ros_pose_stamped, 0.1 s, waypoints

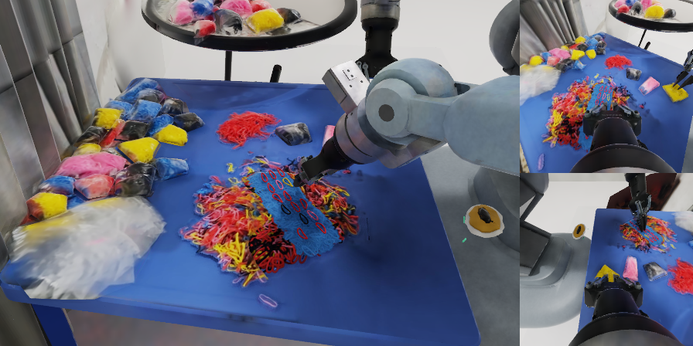R 242 -111 28, 0 58 -82, 100 0 0, 15. L 388 100 36, 36 -45 -82, -77 -64 1, 15. Camera 420 707 558, 4 -77 -64, -100 -6 1
right_pose: {position: {x: 0.2423, y: -0.1114, z: 0.0282}, orientation: {x: -0.673, y: -0.675, z: -0.215, w: 0.213}}
right_gripper: {position: 0.0153}
left_pose: {position: {x: 0.3878, y: 0.0996, z: 0.0355}, orientation: {x: 0.864, y: -0.404, z: 0.272, w: 0.132}}
left_gripper: {position: 0.0154}

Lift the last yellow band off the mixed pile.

right_pose: {position: {x: 0.2418, y: -0.1116, z: 0.0280}, orientation: {x: -0.673, y: -0.675, z: -0.214, w: 0.213}}
right_gripper: {position: 0.0167}
left_pose: {position: {x: 0.3893, y: 0.1010, z: 0.0343}, orientation: {x: 0.862, y: -0.408, z: 0.273, w: 0.127}}
left_gripper: {position: 0.0165}
